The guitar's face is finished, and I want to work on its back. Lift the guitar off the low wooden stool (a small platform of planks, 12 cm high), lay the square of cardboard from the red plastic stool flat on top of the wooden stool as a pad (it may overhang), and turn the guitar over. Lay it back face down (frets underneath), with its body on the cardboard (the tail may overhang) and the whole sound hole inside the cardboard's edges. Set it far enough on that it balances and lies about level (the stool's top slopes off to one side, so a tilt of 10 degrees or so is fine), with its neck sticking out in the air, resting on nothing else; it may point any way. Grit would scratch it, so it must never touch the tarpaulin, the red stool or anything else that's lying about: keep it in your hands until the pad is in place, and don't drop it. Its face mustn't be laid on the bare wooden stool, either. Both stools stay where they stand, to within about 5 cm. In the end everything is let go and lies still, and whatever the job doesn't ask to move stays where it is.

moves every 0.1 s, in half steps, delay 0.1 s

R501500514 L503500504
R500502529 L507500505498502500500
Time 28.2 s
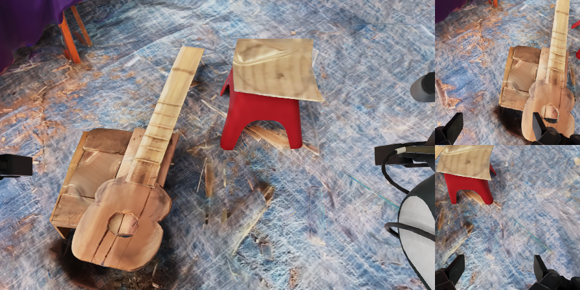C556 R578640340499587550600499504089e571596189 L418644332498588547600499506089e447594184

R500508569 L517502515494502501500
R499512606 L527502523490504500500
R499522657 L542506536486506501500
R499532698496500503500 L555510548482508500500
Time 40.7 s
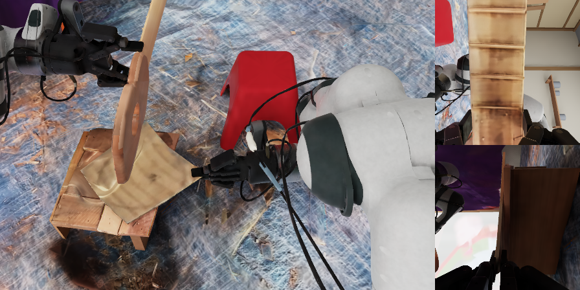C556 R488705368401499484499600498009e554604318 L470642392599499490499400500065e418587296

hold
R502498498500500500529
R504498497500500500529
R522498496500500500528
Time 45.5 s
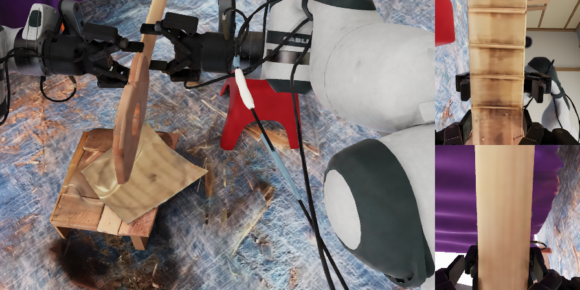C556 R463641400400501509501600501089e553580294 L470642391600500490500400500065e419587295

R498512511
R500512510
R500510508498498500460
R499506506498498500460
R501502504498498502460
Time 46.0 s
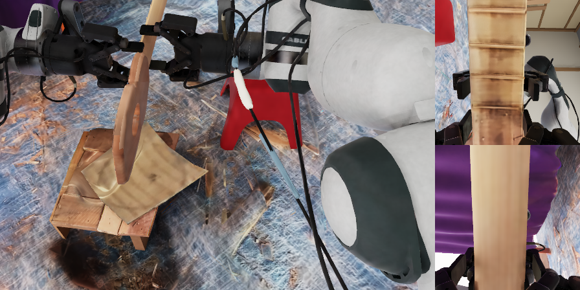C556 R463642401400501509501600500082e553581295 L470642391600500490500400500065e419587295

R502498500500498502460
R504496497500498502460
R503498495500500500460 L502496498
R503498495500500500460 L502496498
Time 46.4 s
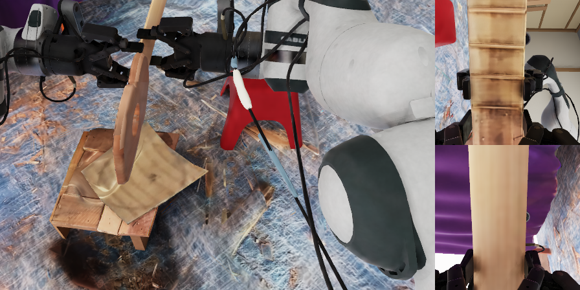C556 R463643402400501509501600500065e553581296 L470642392600500490501400500065e419587295

R503498495500500500460 L502496498
R503498495 L502496498
R503498495 L502496498
R503498495 L502496498
R503498495 L502496498
R503498495 L502496498
R503498495
R503498495 L502496498500500498524
R503498495 L502496498500500498524
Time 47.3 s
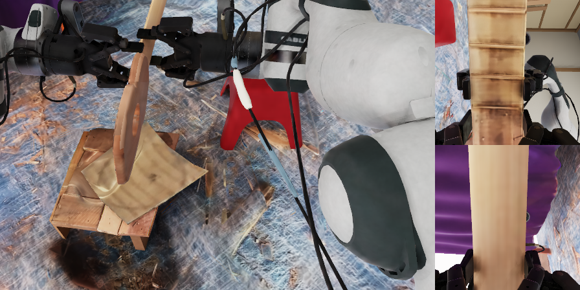C556 R463643402400501509501600500065e553581296 L470642392600501490501400500065e419587295

R503498495 L492496500500500498524
R501498496 L480500504500498500518
R499494496 L449506510498498500509
R497492495 L421510514
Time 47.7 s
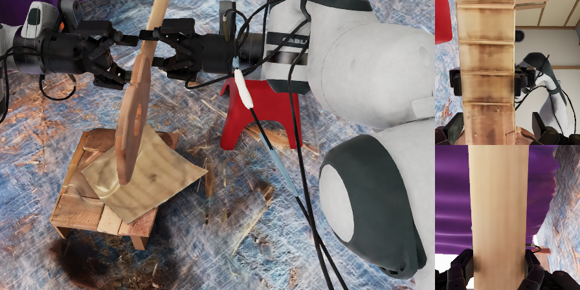C556 R464643402400501509501600499065e553581296 L470640391599500489500400500088e418586295

R495494495500498490490 L389516508
R495496495500498482490 L368522504
R496510499497496464490 L359528487496500511500
R495520503494498450490 L358532475497500517500
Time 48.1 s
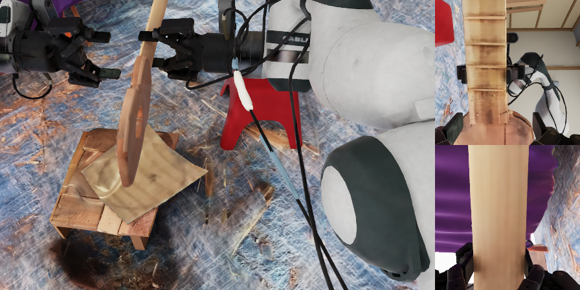C556 R464644400400505507505600500065e553581295 L456638389600499491499400498089e415587294

R492534510493498434490 L376532451497502527500
R489544515495498424490 L393528434499502535500
R485562517495496413490 L426524415501502545500
R482578522496496407490 L450518404502500553500
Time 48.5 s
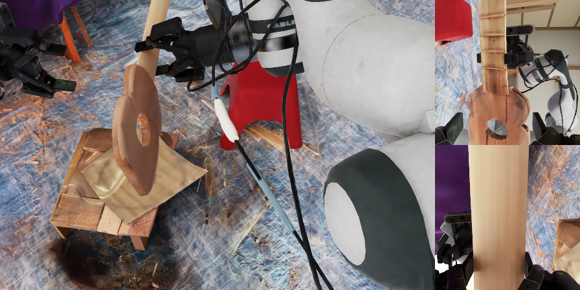C556 R464650398407538502538593498065e552578291 L437641382599511490511401499089e411586290

R477594529497496405490 L472516391504498558500
R475608536499496404490 L482520387506496562500
R470622543501494404490 L486524389507494564500
R469630549503494404490 L487526393507494564500
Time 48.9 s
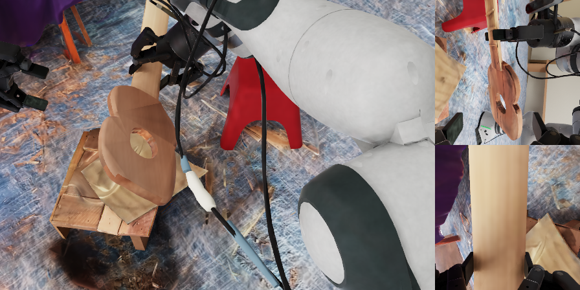C556 R463662396437577496577563499065e545580291 L432640367592537488536407496089e418576277

R467632549502494410490 L487528407507494558500
R467630547504494416490 L488530421507494554500
R471626547504494430490 L489530445505494544500
R473622546506494440490 L491530463503494536500
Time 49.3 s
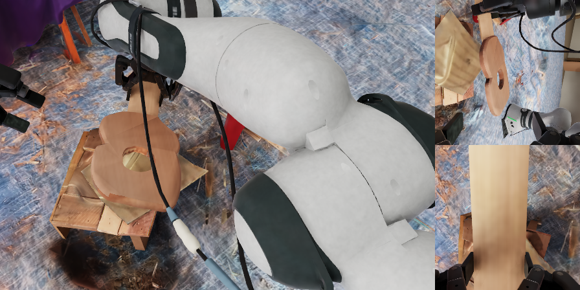C556 R461681397476597493597524502065e532591298 L430640353579560490560420492089e428569260

R478608541505494454490 L491528484499494525500
R481596536505496466490 L491528496497494517500
R484576530506496478490 L489528504496494511500
R487560525505498487490 L487528509496494509500
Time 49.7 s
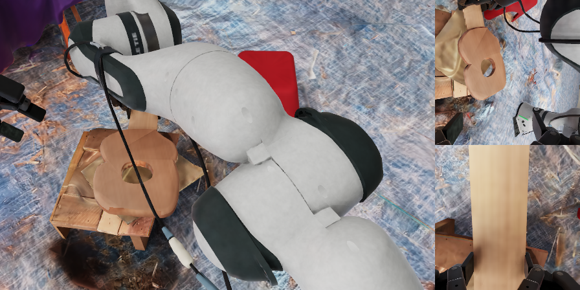C556 R459697400497600493600503504065e522605304 L431640349573568492567427491089e433567252

R487540519504498491490 L488526511496494509500
R487526517505498493490 L488522511496494509500
R487514515505496495490 L492518510497496507500
R486508513505496497490 L495510507
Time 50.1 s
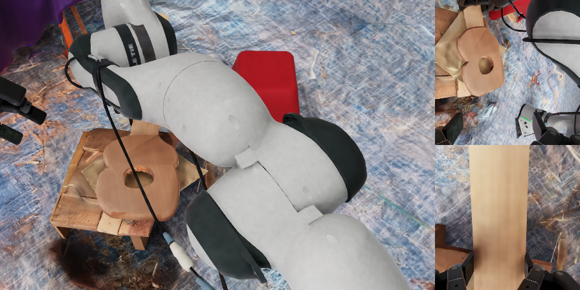C556 R459703401500600493600500504065e520610306 L430643349571570493569428493089e433567252

R486506513505496497490 L497506505
R488506513505496497490 L498504502
R488508513505496497490
R488508511505496497490
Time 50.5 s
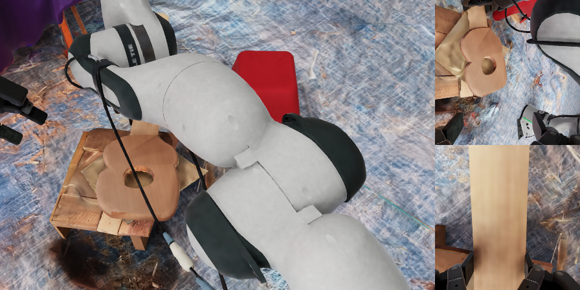C556 R459703401500600493600500504065e520610306 L429644350570571493571430494089e433567252

R488508511505496497490
R489508508504498497490
R493506507
R497504505
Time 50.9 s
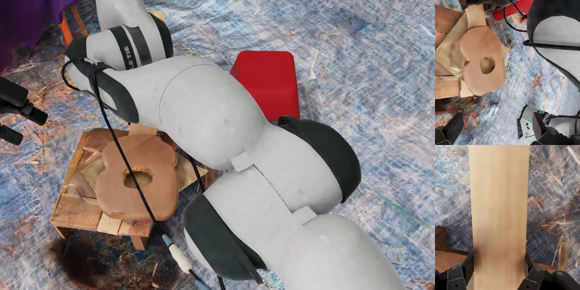C556 R457704402502600495600499505065e519612306 L429644350570571493571429494089e433567252

hold
hold
R502496500
R502496498
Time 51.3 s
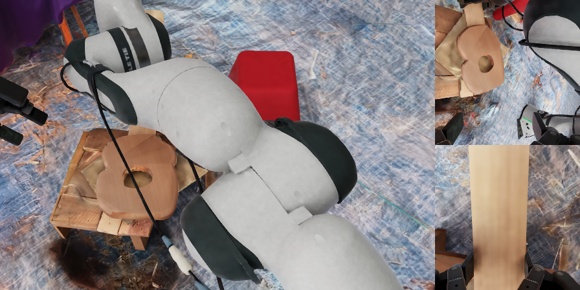C556 R457705403502600496600498506065e518613306 L429644350570571493571429494089e433567252

R501498496
R501498496
R501498496
R501498496
R501498496
R501498496
R501500496
R501500496
R501500496
R501498496
R501500496
R501504496
R499510494
R499512494
R497518495
R495522495
R495522495
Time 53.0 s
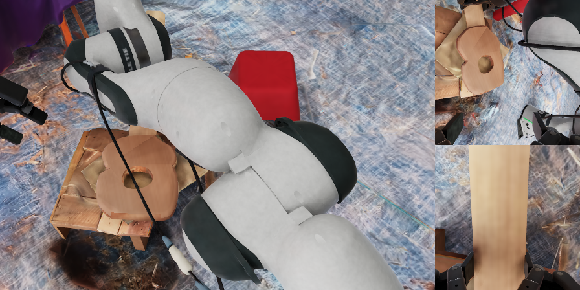C556 R457705403502600495600498505065e518613306 L429644350570571493571429494089e433567252

R494524499
R494528501
R493526504
R493528505
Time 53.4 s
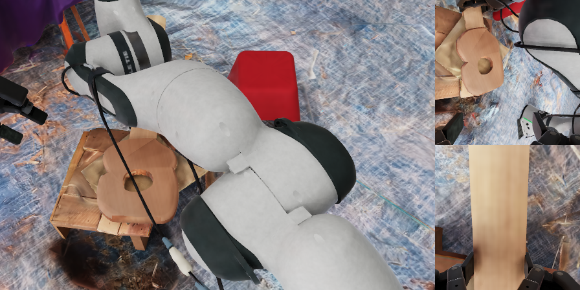C556 R458707401503600494600497505065e518613306 L429644350570571493571429494089e433567252

R491528506
R491526506
R491532506
R491538506
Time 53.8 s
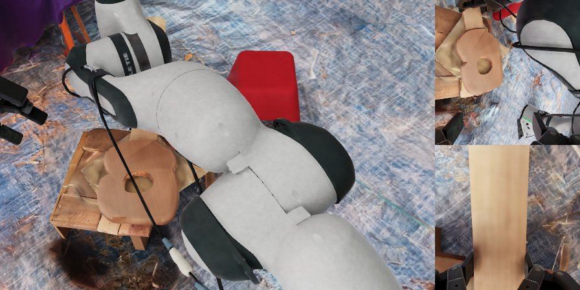C556 R458708401503600494600497505065e518614306 L429644350570571493571429494089e433567252

R491540506
R500500500500500500490
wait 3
R500500500500500500525
R500500500500500500525
R500496500500500500525
R500490500500500500518
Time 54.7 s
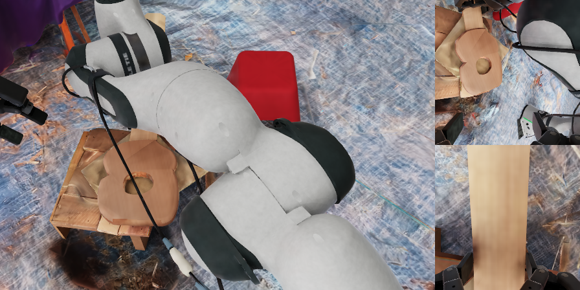C556 R458708401503600494600497505076e518613306 L429644350570571493571429494089e433567252

R500468498500500500509
R498448498
R507422495
R515406491
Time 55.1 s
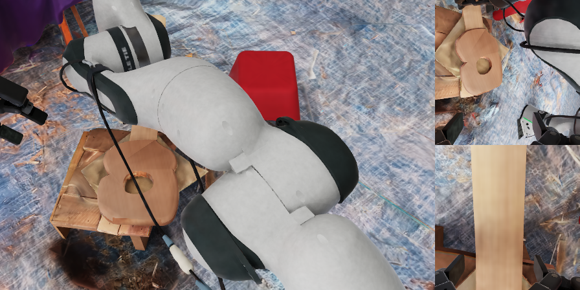C556 R458703401504600494600497505089e519611306 L429644350570571493571429494089e433567252

R535402481
R551404471
R562430463
R567454456
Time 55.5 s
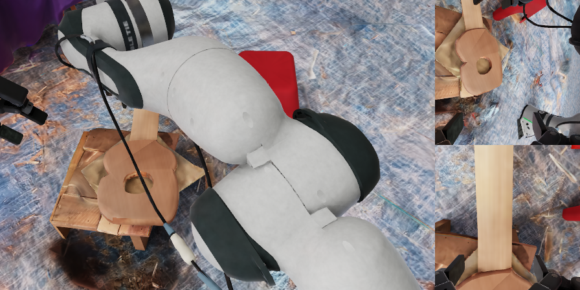C556 R462687401503600495600497505089e522604303 L429644350570571493571429494089e433567252

R553482461
R539502470
R523514481
R512518489
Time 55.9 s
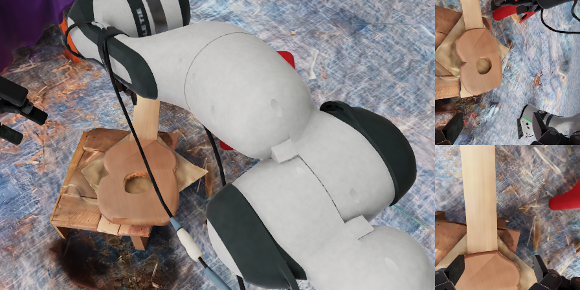C556 R469681396504600493600496503089e526596299 L429644350570571493571429494089e433567252

R505518497502494502500
R502514500502494502500
R500512502505494503500
R500510502505494503500
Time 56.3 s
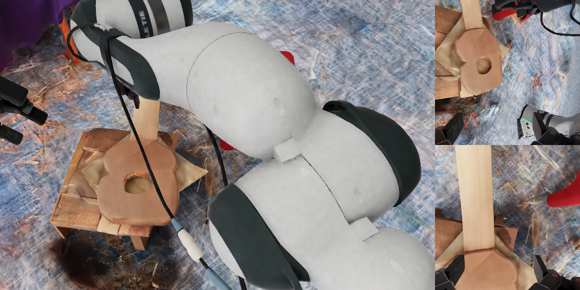C556 R470682395504600492600496503089e527595298 L429644350570571493571429494089e433567252

R502508502
R502504500
hold
hold
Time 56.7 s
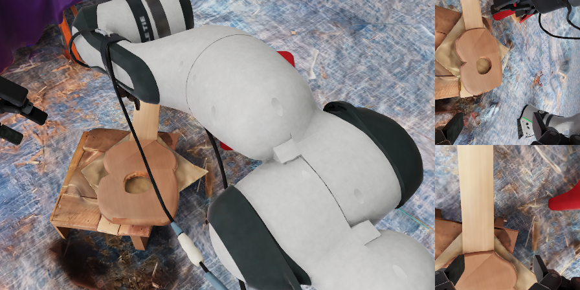C556 R470683395504600494600497505089e527594297 L429644350570571493571429494089e433567252

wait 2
R496500501
R496502501
R496502501
hold
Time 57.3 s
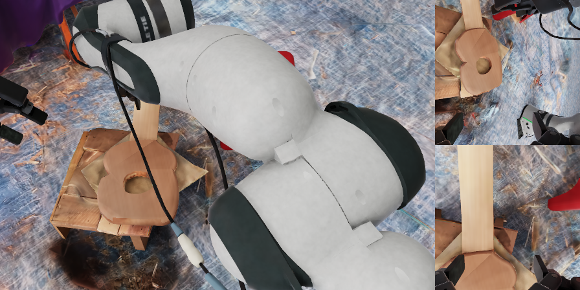C556 R470683395503600495600497505089e527594297 L429644350570571493571429494089e433567252

hold
hold
hold
hold
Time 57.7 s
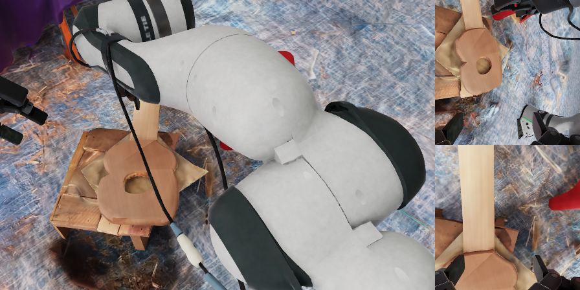C556 R470683395503600494600497505089e527594297 L429644350570571493571429494089e433567252

hold
hold
hold
hold
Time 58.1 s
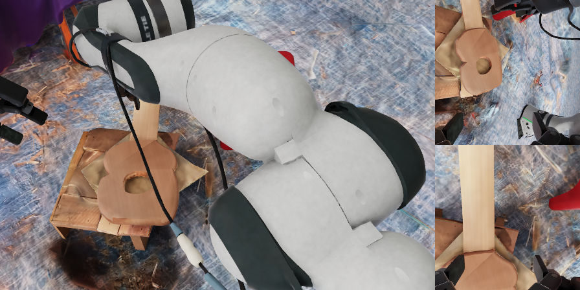C556 R470683395503600494600497505089e527594297 L429644350570571493571429494089e433567252

hold
hold
hold
hold
